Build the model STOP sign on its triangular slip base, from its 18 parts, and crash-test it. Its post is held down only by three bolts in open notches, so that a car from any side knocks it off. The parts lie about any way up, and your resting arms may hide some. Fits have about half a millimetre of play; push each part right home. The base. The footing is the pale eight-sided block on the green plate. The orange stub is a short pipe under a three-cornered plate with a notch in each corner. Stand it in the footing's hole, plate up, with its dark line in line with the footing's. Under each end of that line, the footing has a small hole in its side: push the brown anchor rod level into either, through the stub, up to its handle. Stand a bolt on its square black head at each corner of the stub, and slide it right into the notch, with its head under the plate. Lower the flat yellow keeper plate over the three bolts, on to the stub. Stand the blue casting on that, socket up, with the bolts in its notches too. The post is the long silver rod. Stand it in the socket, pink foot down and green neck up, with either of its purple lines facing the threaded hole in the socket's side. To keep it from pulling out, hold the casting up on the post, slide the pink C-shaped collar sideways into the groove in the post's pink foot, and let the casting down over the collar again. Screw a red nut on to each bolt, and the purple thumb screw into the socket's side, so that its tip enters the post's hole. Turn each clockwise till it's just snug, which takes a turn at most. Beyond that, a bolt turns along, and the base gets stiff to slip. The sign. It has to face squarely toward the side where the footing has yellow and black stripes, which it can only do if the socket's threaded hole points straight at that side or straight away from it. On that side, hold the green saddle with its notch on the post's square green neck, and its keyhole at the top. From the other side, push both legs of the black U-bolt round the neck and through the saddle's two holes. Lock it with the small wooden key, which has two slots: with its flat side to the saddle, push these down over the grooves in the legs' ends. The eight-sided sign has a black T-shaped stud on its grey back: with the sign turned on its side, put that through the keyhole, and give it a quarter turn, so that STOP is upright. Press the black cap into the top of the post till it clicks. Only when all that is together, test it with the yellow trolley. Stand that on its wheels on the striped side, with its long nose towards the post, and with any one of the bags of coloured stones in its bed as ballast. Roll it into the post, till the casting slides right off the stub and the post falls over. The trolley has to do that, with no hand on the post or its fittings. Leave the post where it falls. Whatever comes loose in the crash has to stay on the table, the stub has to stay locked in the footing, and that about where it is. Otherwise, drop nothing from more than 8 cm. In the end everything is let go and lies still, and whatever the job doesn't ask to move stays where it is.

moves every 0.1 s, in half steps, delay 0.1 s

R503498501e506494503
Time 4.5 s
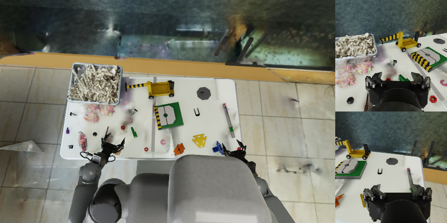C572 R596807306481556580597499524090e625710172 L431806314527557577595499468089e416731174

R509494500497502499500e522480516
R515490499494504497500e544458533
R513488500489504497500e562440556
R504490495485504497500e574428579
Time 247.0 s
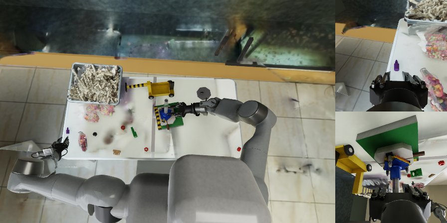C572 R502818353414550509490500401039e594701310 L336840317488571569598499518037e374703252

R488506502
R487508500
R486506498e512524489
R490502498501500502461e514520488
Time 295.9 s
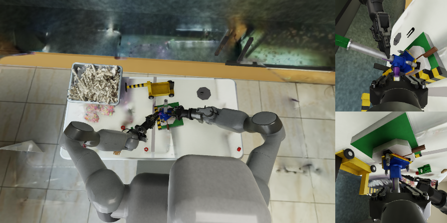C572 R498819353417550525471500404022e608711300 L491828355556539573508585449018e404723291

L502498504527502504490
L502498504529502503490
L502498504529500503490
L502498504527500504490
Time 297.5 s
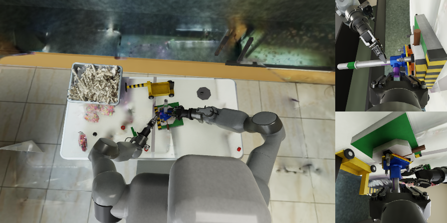C572 R498819353417550525471500404022e608711300 L491827355555488582497599516018e425751280

hold
hold
hold
hold
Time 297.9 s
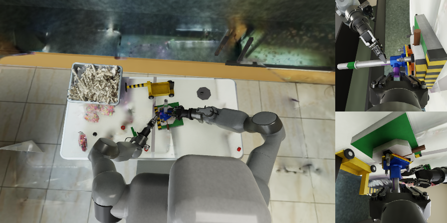C572 R498819353417550525471500404022e608711300 L491827355556488582497599517018e425751280

L500500500500500500516
L500500500500500500516
L500500500500500500514
L500500500500500500505
hold
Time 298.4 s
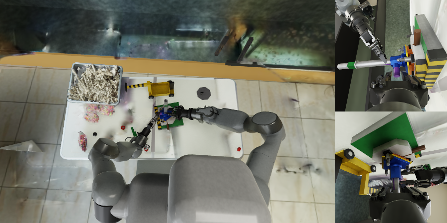C572 R498819353417550525471500404022e608711300 L491826355556487582497599517032e424751279

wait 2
L484502477
L467504454
L466484452
L481462467
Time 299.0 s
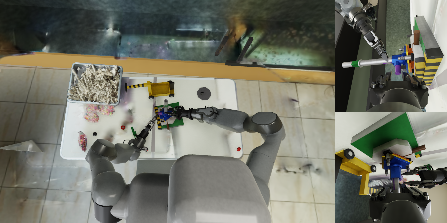C572 R498819353417550525471500404022e608711300 L487826350555487582497598517033e421751278

L494462488e451480483
L500466496e459486476
L495466498
L498464501
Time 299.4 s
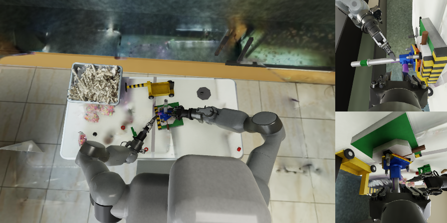C572 R498819353417550525471500404022e608711300 L486819347556488582497599517033e411746275

R501500502500502500490 L501470502
L500478500e477492485
L499484498e477496478
L496486500
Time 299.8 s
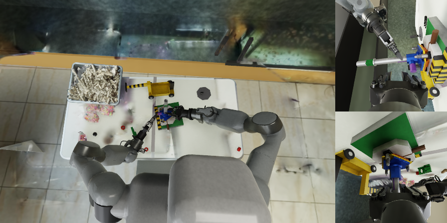C572 R498819353417550526470500405022e609711300 L486814347556487582497598517033e407743275

R502500504e509508491 L496486502
Re509508491 L498486501
L498488501e487498484
R502500504500504500490 L500494500e489504479
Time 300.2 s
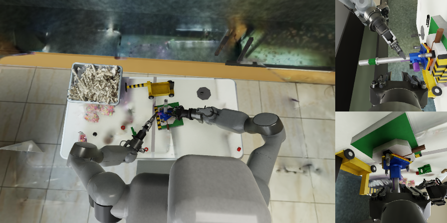C572 R498819353417550526470500405022e609712299 L486811347556487582497598517033e404742273

R502500504 L494500501
R503500505500504500490 L496500500
R503500505500506500490
R503500505
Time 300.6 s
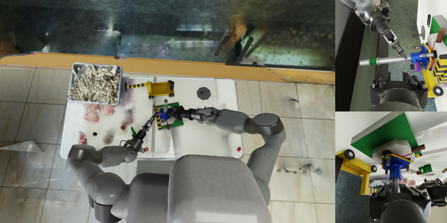C572 R498819353418550527468500405022e610712298 L486810347556487582498599517033e403742270

R503500505 Le498504488
R503500505 Le498504488
R503500505
R503500505
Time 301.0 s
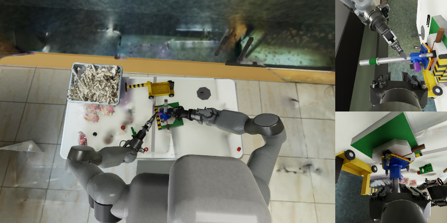C572 R498819353418550528467499405022e610712298 L486810347555488582497599517033e403743269

R503500505
R503500505
R503500505
R503500505
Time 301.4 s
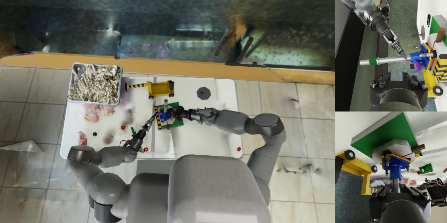C572 R498819353418550528467499405022e610712298 L486810347556487582497599517033e403743269

R503500505
R503500505
R503500505 L494502505500498500500e500498500
R503500505 L474504520495492503500e492492502
R503500505 L445506542489484506500e480478506
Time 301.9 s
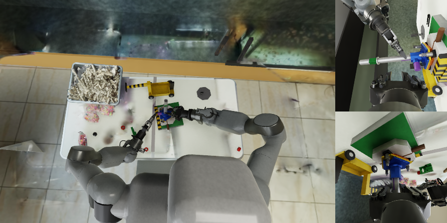C572 R498819353418550528467499405022e610712298 L484811348554489583497599516033e402742269

R503500505 L414504560485478506500e472466510
R503500505 L392506569480472506500e467456510
R503500505 L368508571476466506500e459448508
R503500505 L350508566471462504500e454438503
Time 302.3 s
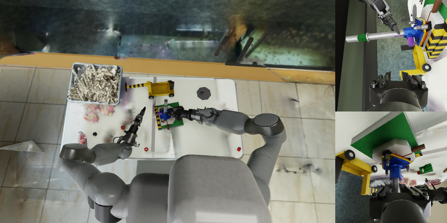C572 R498819353418550528467499405022e610712298 L465814360538503592491600501033e396735270

R503500505 L333508555467456501500e450430499
R503500505 L323504537463452499500e449424493
R503500505 L324504512461452493500e450418485
R503500505 L328502485458450488500e450416477
